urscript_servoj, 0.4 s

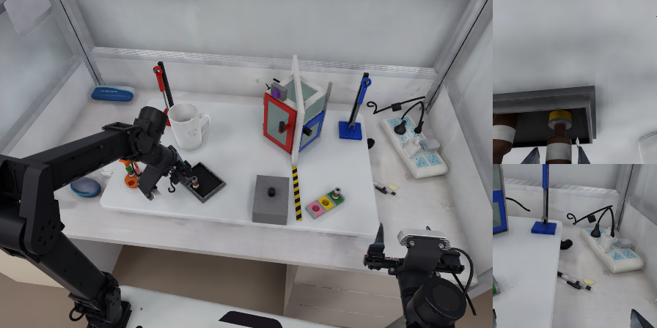R joints 6 1 0 -3 5 -6, 243 -293 102, 100 2 -9, 3 -99 10, 88. L joints -5 89 60 -35 15 -149, 359 228 44, 36 -30 -88, 63 78 0, 24. Camera -110 -37 710, 61 13 -78, 18 -98 -2
servoj([0.1089, 0.0192, 0.0080, -0.0502, 0.0853, -0.1015]) # right
rq_move(0) # right
servoj([-0.0827, 1.5461, 1.0511, -0.6166, 0.2650, -2.5948]) # left
rq_move(184) # left

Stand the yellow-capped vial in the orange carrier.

servoj([-0.0841, 1.5427, 1.0547, -0.6208, 0.2633, -2.5903]) # left
rq_move(255) # left
